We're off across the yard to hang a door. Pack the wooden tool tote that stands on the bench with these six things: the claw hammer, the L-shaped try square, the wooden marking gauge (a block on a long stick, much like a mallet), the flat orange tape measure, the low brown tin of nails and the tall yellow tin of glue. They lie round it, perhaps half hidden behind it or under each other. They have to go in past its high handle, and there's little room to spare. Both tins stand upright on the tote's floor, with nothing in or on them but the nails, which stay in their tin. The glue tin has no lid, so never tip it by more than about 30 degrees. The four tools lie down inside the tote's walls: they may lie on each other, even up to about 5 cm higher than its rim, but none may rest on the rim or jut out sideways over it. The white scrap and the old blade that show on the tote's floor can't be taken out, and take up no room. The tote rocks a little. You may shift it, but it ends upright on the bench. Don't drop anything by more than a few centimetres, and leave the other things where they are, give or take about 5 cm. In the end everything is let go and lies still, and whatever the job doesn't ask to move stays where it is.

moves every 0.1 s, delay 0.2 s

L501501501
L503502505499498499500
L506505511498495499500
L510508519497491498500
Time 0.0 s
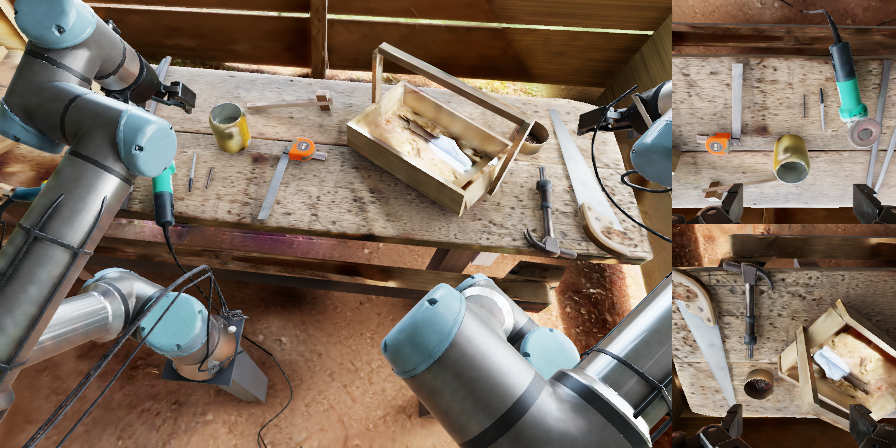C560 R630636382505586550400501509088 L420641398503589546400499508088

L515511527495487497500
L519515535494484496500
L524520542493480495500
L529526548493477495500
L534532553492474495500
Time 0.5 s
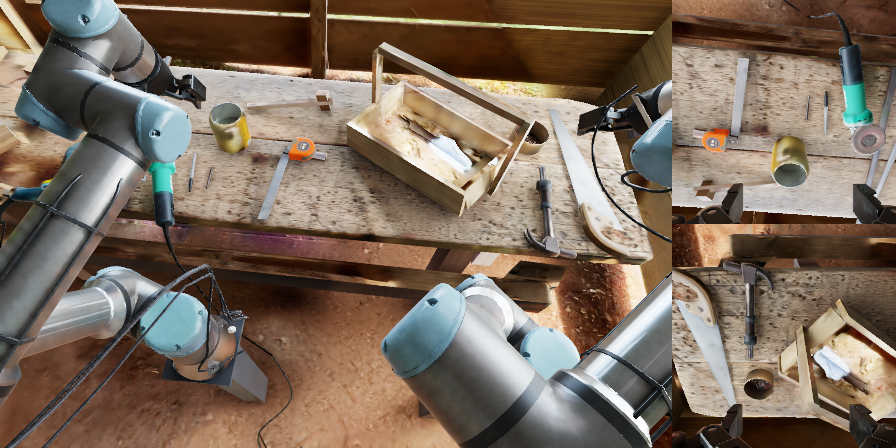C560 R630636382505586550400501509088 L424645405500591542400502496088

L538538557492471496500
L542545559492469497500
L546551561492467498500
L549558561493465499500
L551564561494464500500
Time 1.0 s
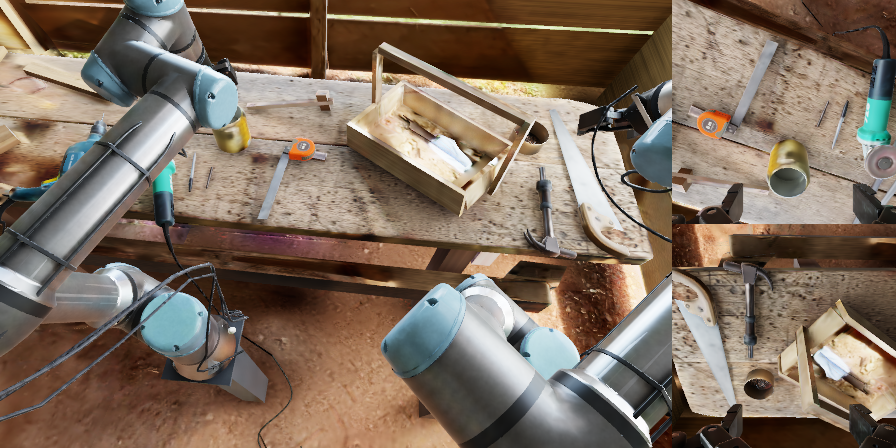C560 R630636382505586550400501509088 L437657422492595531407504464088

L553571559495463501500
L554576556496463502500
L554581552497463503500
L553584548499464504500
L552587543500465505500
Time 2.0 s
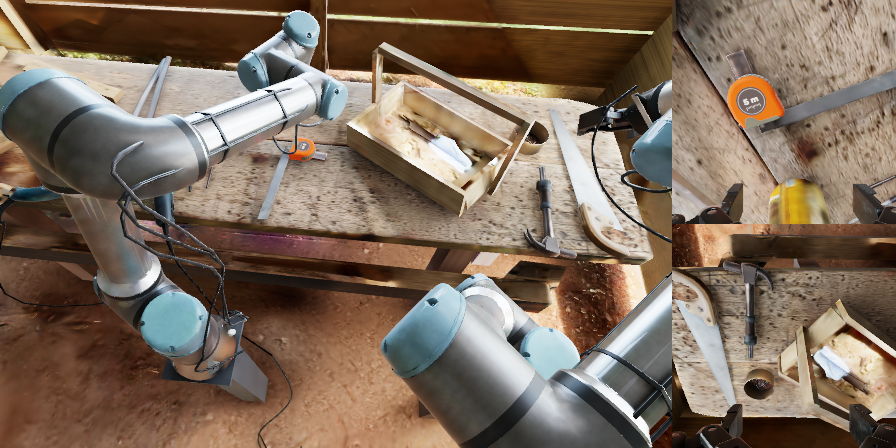C560 R630636382505586550400501509088 L466702449470595514452497413088

L529567514504479506500
L524558511503482505500
L519547508503486504500
L513534505502490503500
L509521503501494502500
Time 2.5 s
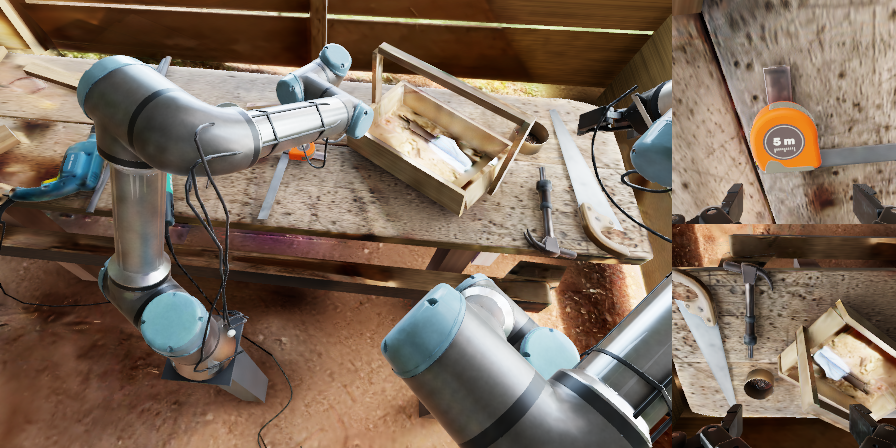C560 R630636382505586550400501509088 L476722453462592509473499404088

L505512502501496501500
L503506501
L501503501
L501502501
hold
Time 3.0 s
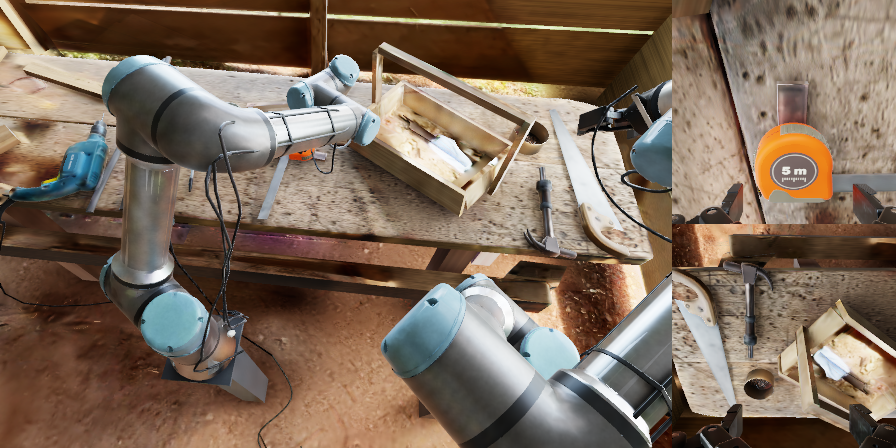C560 R630636382505586550400501509088 L478727454460591508478499402088

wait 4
L499505500500499500500
L498511500500496500500
L498517501500494501500
L497521501500493501500
L497522501500492500500
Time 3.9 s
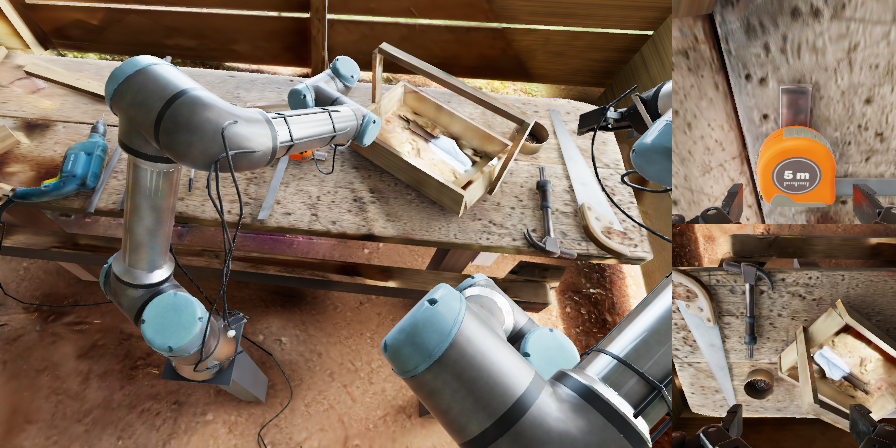C560 R630636382505586550400501509088 L478729454460591508480500402088

L497523501500494500500
L498523501500496500500
L498523500
L499518500
L498514499
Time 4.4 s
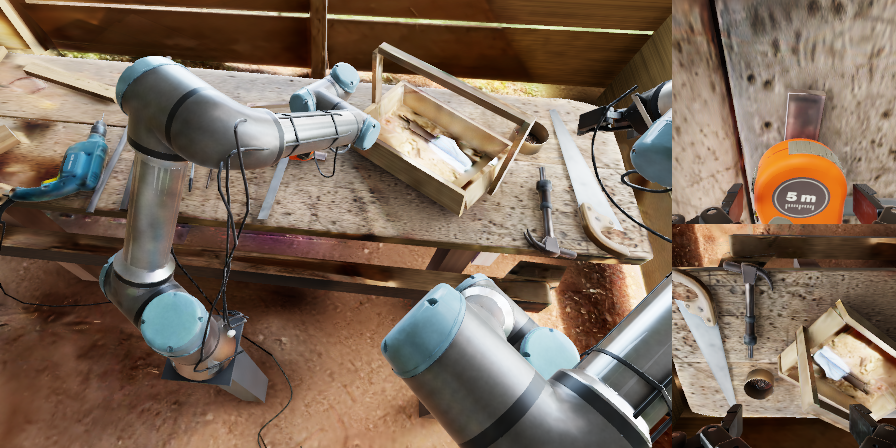C560 R630636382505586550400501509088 L478736455460591506486500401088

L498509499500500500494
L498506499500500500494
L498504499500500500460
L498503499500500500460
L499501499500500500460
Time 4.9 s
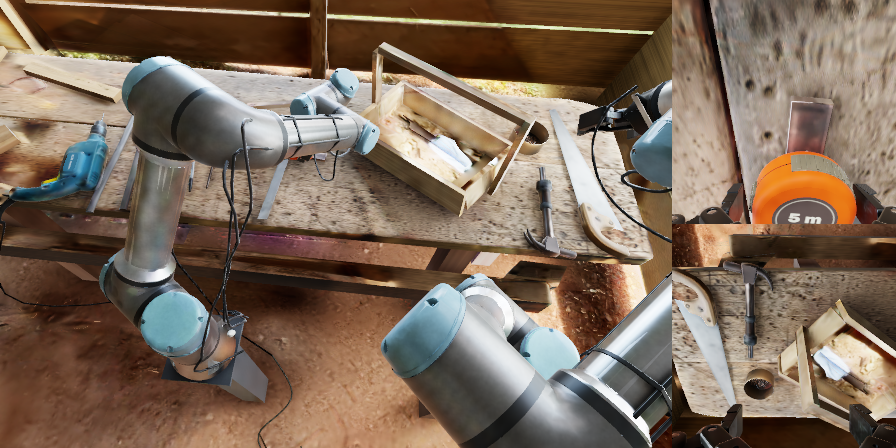C560 R630636382505586550400501509088 L477739455460591506486500401083

L499499499499500500460
L500496499499500500460
L500496499499500500460
L500490499499501500460
L500484500500503500490
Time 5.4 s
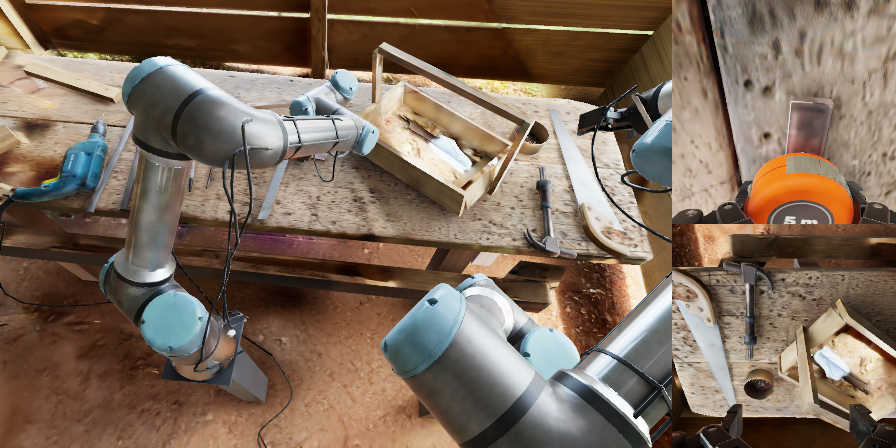C560 R630636382505586550400501509088 L477739454460591505486500401073

L501478501500505500490
L501474501501506500490
L501473501501507500490
L502473500500507500490
L501473500500508500490
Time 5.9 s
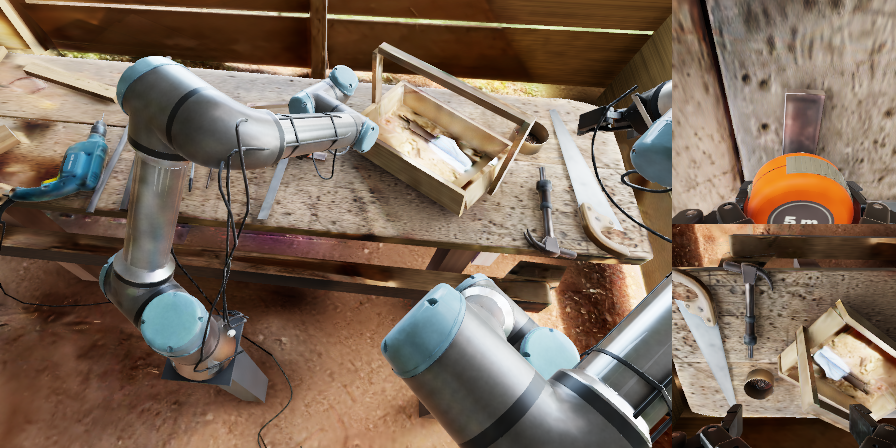C560 R630636382505586550400501509088 L477735454460591507482500402073

L501474500500507500490
L501474500500510500490
L501473500500512500490
L501473500500514500490
L502476500500513500490
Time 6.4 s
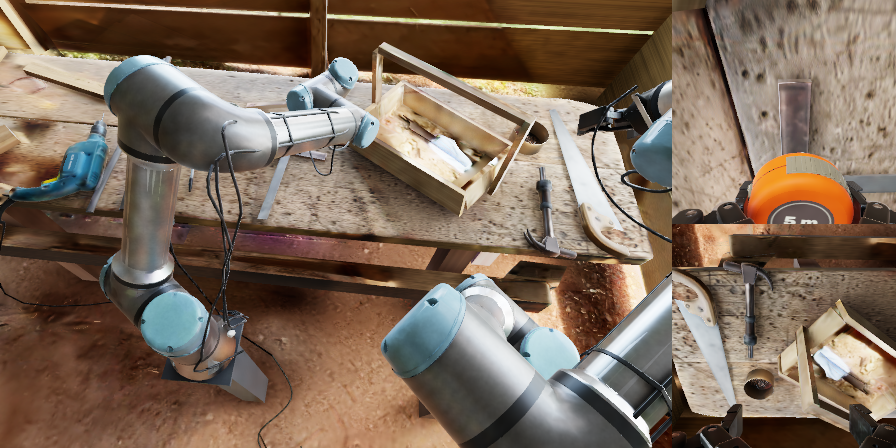C560 R630636382505586550400501509088 L477727454460591510474499403073

L502476501500514500490
L502476501500515500490
L501475501500516500490
L501478500500514500490
L501483500500510500490
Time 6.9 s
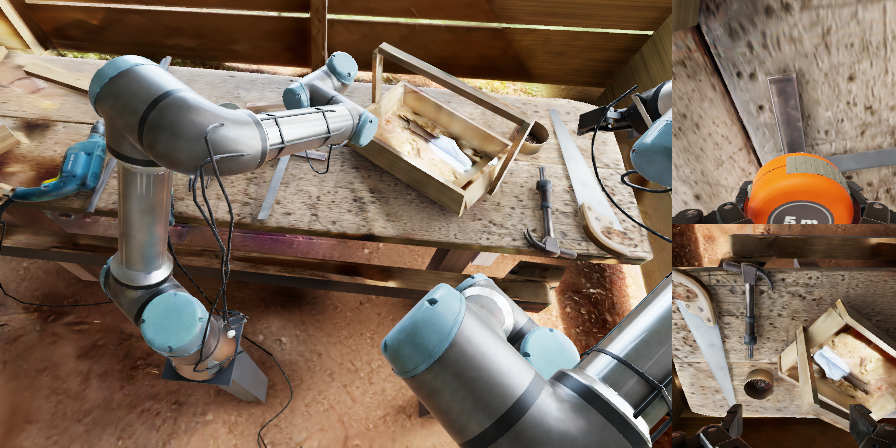C560 R630636382505586550400501509088 L477720455462591516458499409073

L501488500501506500490
L501493500501503500490
L501495500
L501496500
L501497500
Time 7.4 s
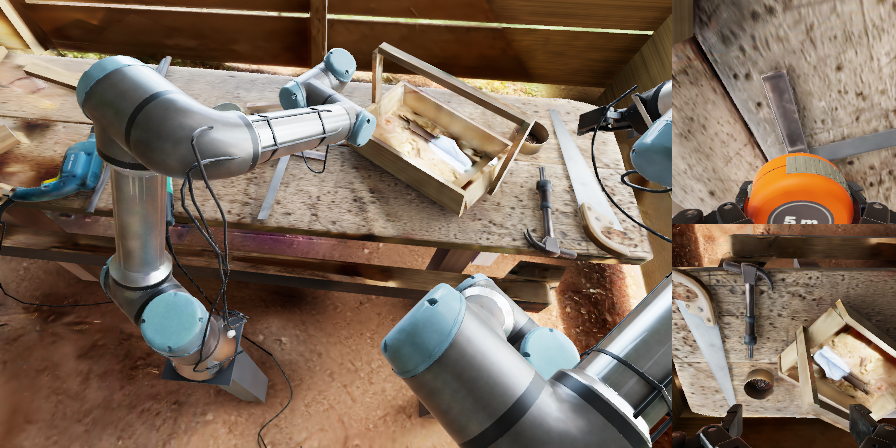C560 R630636382505586550400501509088 L477717455463591519452499412073

L501497500
L501498500
hold
hold
hold
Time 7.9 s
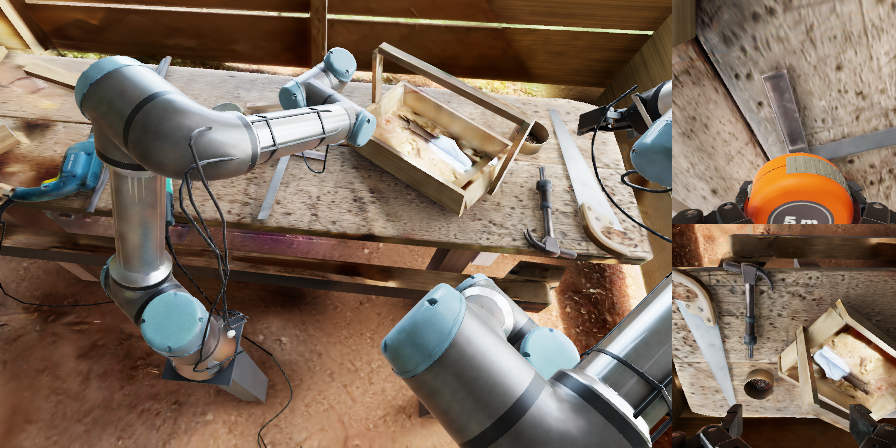C560 R630636382505586550400501509088 L477717455464591520452500412073

hold
L512499504499503499490
L544498512499511498490
L591496520498523498490
L644496523498537497490
L628496519498532498490
L663496512498541497490
L624498506499531498490
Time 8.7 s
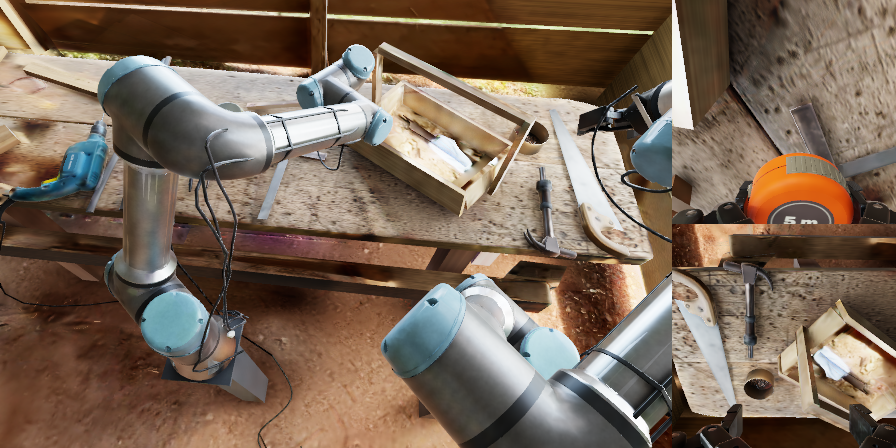C560 R630636382505586550400501509088 L500715459470592525435500424073

L656498496499539498490
L619499494500530498490
L648499483500537498490
L612500484500528499490
L630500474500533499490
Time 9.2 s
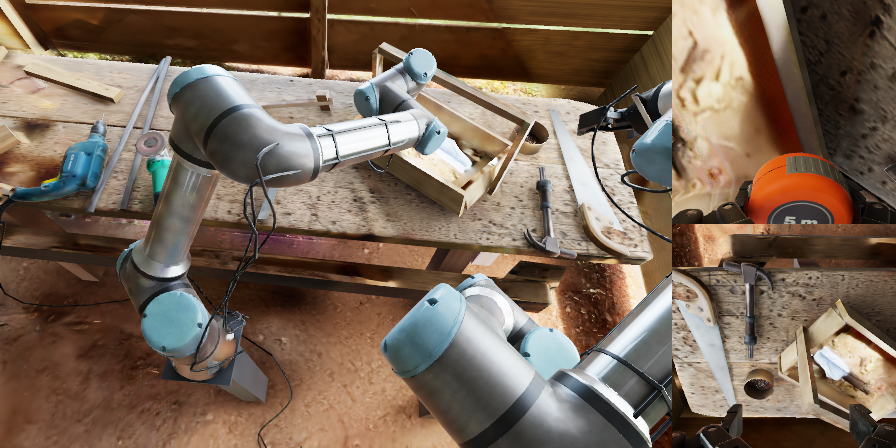C560 R630636382505586550400501509088 L542714458483593533413501451073

L629501467501533499490
L602502472501526499490
L583502474501521499490
L552502482501514500490
L531502489500508500490
